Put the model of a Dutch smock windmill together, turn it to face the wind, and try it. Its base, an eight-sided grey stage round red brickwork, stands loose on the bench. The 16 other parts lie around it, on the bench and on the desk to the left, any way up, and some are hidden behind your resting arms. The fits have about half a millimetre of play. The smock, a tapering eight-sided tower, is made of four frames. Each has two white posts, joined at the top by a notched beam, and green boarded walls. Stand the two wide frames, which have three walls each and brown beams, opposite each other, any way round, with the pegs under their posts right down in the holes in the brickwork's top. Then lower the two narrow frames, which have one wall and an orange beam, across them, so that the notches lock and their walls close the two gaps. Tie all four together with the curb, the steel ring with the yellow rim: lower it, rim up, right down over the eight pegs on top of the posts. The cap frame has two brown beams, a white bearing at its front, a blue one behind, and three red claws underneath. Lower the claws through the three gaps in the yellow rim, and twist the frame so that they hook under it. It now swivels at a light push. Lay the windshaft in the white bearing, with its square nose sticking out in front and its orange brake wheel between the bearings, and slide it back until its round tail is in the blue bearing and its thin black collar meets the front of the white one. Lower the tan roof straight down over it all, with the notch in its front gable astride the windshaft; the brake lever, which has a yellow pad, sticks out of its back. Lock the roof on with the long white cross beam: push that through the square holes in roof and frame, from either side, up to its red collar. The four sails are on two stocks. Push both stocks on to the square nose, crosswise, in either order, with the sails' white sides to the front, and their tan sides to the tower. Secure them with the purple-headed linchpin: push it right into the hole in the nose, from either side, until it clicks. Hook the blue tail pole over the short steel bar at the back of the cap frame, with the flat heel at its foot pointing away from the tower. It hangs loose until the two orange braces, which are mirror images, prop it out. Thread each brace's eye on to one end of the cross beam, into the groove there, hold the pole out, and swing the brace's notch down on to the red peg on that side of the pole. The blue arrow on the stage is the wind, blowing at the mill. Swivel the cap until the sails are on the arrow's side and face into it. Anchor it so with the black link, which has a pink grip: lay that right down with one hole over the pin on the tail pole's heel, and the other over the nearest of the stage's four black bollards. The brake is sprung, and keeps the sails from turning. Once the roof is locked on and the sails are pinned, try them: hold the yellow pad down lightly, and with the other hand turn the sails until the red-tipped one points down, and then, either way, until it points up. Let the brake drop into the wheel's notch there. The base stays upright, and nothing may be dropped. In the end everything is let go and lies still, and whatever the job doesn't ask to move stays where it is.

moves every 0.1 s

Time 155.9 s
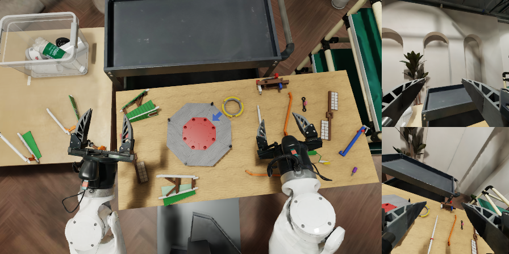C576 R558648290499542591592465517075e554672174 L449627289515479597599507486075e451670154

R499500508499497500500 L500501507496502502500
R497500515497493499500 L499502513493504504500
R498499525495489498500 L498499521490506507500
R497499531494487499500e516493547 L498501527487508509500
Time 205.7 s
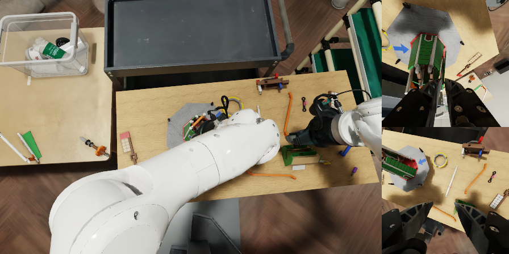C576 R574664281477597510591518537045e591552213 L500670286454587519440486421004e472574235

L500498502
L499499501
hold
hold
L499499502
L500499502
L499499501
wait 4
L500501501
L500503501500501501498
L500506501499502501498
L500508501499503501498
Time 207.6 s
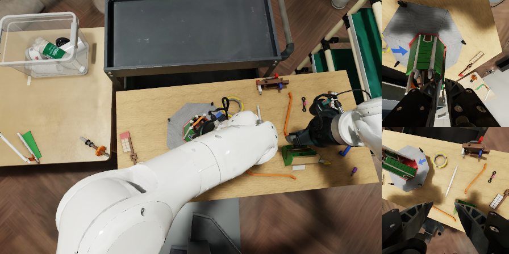C576 R574664281477597510591518537045e591552213 L500673286453586520438485423003e473576236

L500505500e504499498
L500506499e505500499
L501506500
L501506500
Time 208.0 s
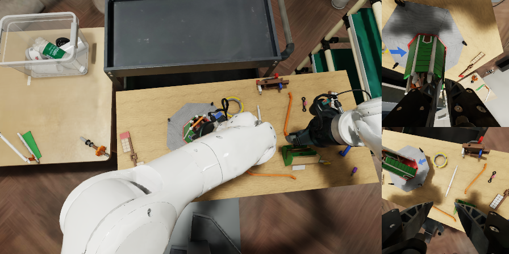C576 R574664281477597510591518537045e591552213 L500675286453586521438484423004e474576236

L500506500
L500505500
L500505499
L500503499
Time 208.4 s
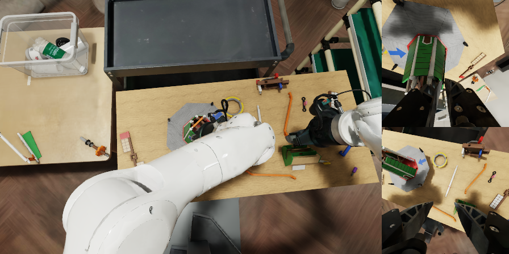C576 R574664281477597510591518537045e591552213 L500677286453586521438485423004e475577236

hold
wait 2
L500501500499500500514
L500501500499500500507
hold
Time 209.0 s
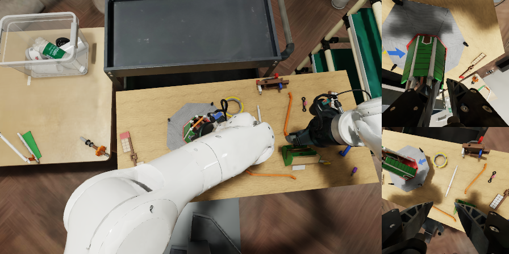C576 R574664281477597510591518537045e591552213 L500677286453586520438484423011e475578236

hold
hold
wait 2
L503496499
L505492498
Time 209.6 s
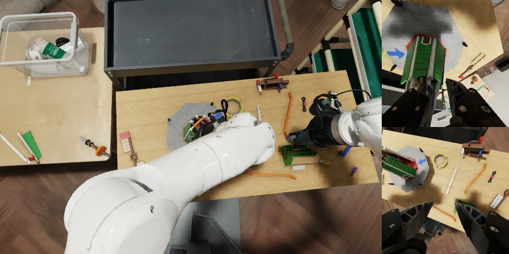C576 R574664281477597510591518537045e591552213 L500677286453586519438483423009e475577236

L510482496
L513474494
L498479491501501499531
L481486487502502499531
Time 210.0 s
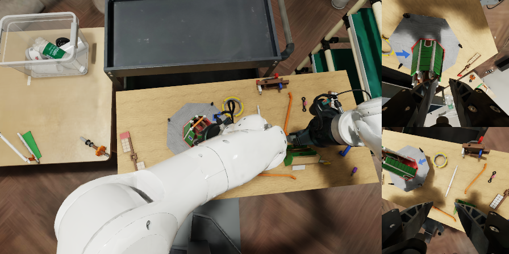C576 R574664281477597510591518537045e591552213 L501670282454586521437484424030e473572234

L469493487501501499517
L468496489501500498500
L466498490501500498500
L465499490
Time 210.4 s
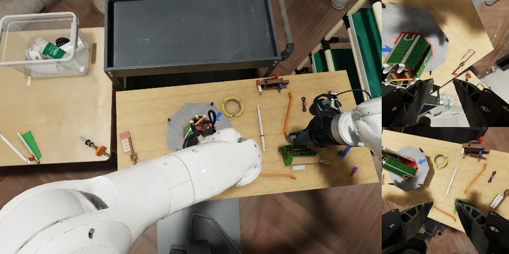C576 R574664281477597510591518537045e591552213 L489669276455587522435486425039e461565232

L465499491501500498500
L465499491501501498500
L464499491
L465500492501500498500
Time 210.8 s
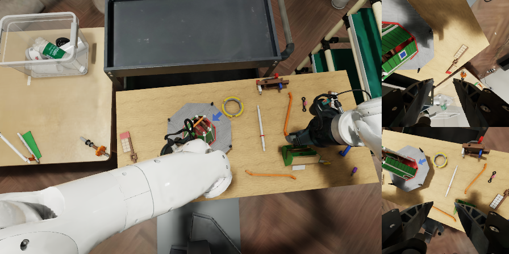C576 R574664281477597510591518537045e591552213 L475670272457587523434487426039e449561229

L465501494501501498500
L465500494501501498500
L466500494
L466501495501500498500
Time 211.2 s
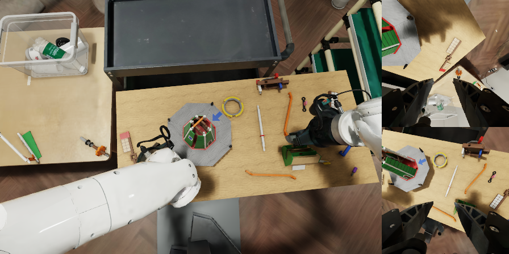C576 R574664281477597510591518537045e591552213 L461670268459588525432489427039e437559225

L466502496e465500486
L466501496501500498500e464501484
L465502496501500497500
L466502497501501497500
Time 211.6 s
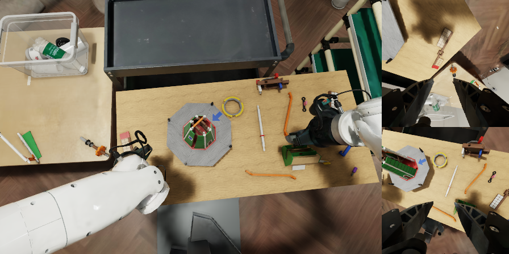C576 R574664281477597510591518537045e591552213 L446672266461588526431491428039e425559218

L467502498
L468502499501500498500
L467502500
L467502500502500498500
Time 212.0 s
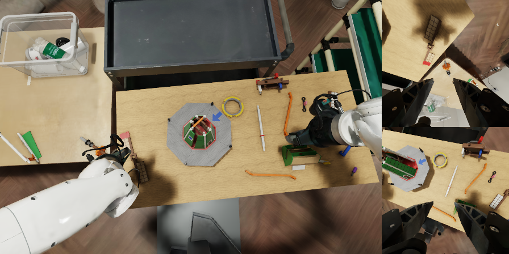C576 R574664281477597510591518537045e591552213 L432673265462589527430492429039e415558210

L468502501502501497500
L468502500
L467501502
L467502504502500498500e479507479
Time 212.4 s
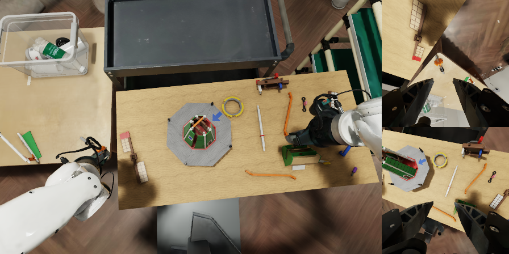C576 R574664281477597510591518537045e591552213 L417675264464589528428493430039e408559202

L467502505502501498500e480508479
L468503504502500497500
L468502506
L467503506502500498500
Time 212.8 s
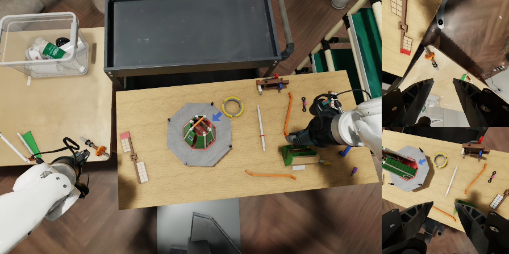C576 R574664281477597510591518537045e591552213 L403677265466590529427495431039e402562195

L467503507
L467503506501501499500
L467503507
L466503507502500499500
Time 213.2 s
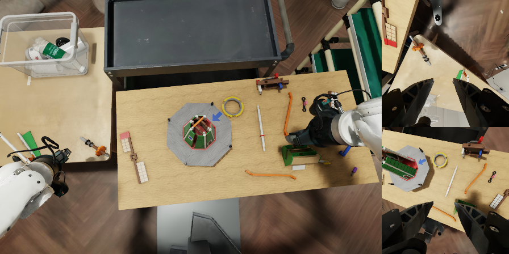C576 R574664281477597510591518537045e591552213 L389679267468590530426496433039e400564192

L466504508
L467504507501500498500
L467505507
L466506507501500499500
